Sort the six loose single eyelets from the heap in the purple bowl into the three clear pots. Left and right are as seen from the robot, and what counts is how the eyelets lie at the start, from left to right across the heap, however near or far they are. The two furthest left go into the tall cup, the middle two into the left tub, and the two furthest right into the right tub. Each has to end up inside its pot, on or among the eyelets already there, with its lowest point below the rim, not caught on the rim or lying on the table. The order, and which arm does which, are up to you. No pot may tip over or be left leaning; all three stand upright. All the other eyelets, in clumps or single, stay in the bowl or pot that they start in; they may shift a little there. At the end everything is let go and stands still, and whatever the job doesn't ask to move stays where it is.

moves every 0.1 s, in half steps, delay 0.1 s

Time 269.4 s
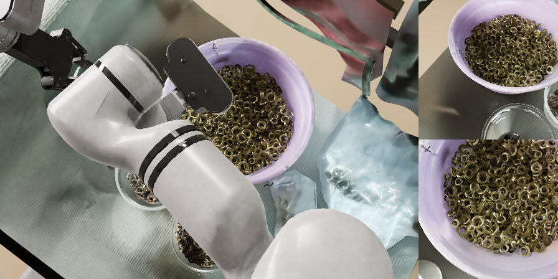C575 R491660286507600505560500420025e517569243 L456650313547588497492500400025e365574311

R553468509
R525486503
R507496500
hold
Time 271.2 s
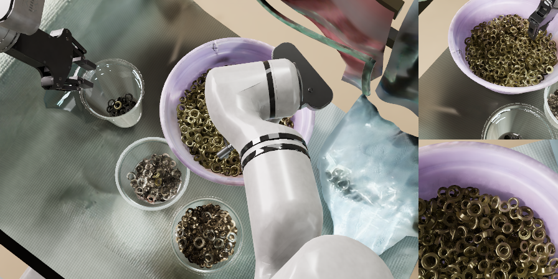C575 R519680291507600504560499420032e517576239 L456650313547588497492500400025e365574311

R494512502
R497506502
R497506502501498502468
R497506502501498502468
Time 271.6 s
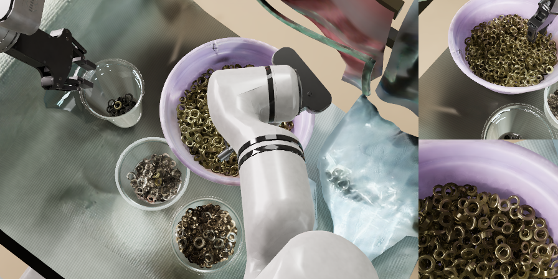C575 R518681291507600504560499420025e515577240 L456650313547588497492500400025e365574311

R496504500500500500482
hold
R497480499
R497460499
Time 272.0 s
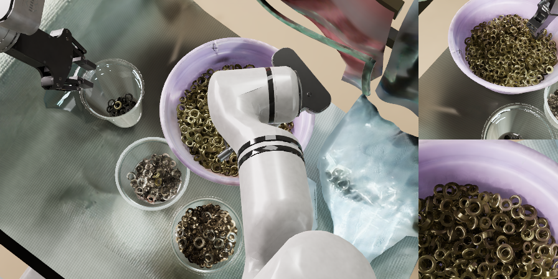C575 R517680291506600504560500420004e517576239 L456650313547588497492500400025e365574311

R497432488502492499497
R490412473502488496497
R494430468504488495497
R499452472503488493497e535486470
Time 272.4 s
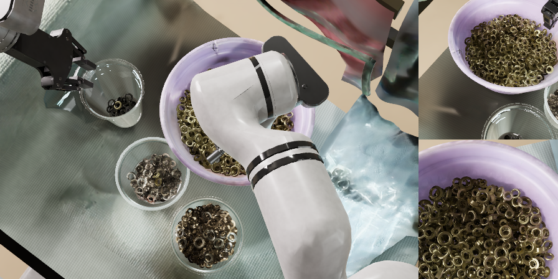C575 R514667288506600507565501424004e525571235 L456650313547588497492500400025e365574311

R501478483501494497497e515500483
R502496496
R503502498
hold
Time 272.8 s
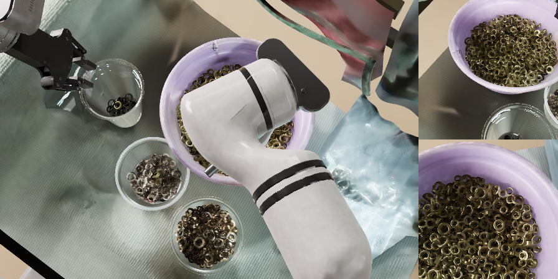C575 R513663285508599507567500426004e529569232 L456650313547588497492500400025e365574311

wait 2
R489498486501496497497
R479496471502492496497
R471498452501492497497
R468498442501492497497
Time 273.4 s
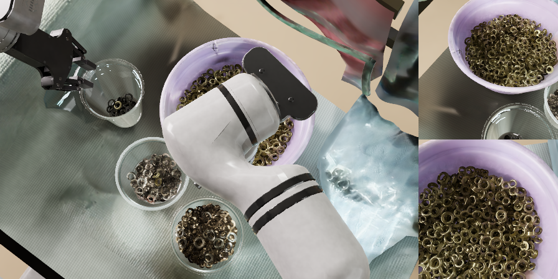C575 R509662280509599509570500429004e530570229 L456650313547588497492500400025e365574311

R467498445502492499497
R468502447503492498497
R468506442502492496497
R467508448501492497497
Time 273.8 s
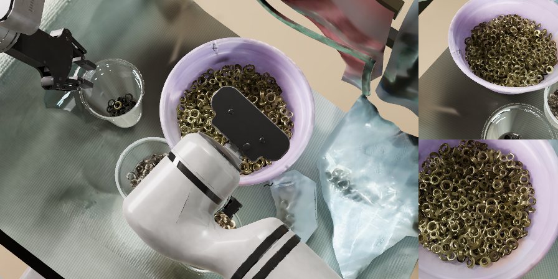C575 R501662268510599512574501433004e532572225 L456650313547588497492500400025e365574311

R474530460501492497497e490540480
R475552464501490497497e485554476
R479542471500494500497
R486544490503496501497
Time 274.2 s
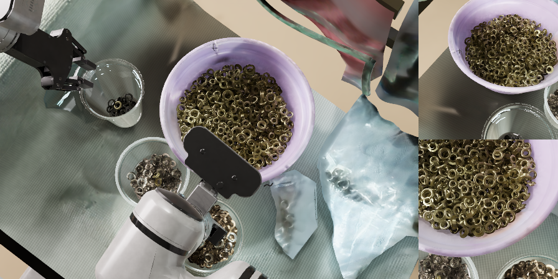C575 R497669261511599513578500437004e531579221 L456650313547588497492500400025e365574311

R494562499503494498497
R494554494
R494532499
R497516499
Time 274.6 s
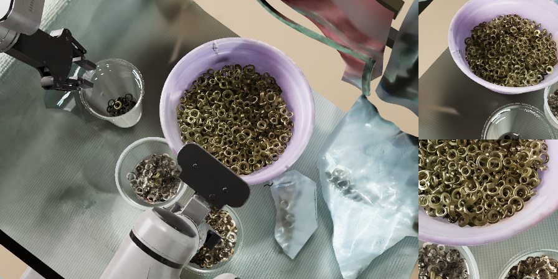C575 R497679261512598515579500439004e529583219 L456650313547588497492500400025e365574311

R496508498
R497506499498500501514
R499504498498500501509
R498486501500498500505e501502494
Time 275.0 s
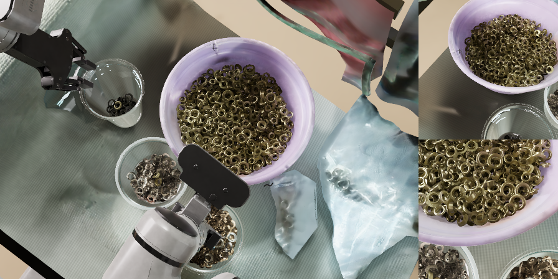C575 R497680261511598514579500439013e529584219 L456650313547588497492500400025e365574311

R500468504502494499500e505494497
R516450525502488499513
R533438543503484498514
R547436565507484496509
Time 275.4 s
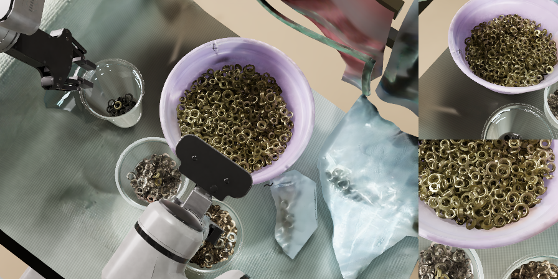C575 R499671266510598517584500446024e531579220 L456650313547588497492500400025e365574311

R548442571505482497500
R551444576505482497500
R547448570505482497500e509466513
R535460551503486498500e504480507
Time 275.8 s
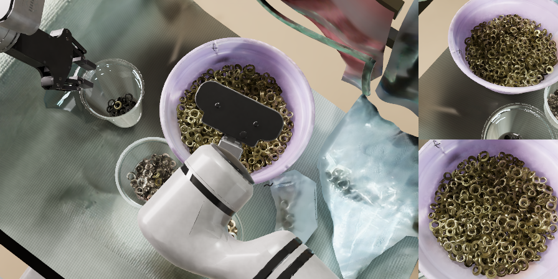C575 R507661279510597521591500458025e534570223 L456650313547588497492500400025e365574311

R523474533503488498500
R512488516502492499500
R504494507
hold
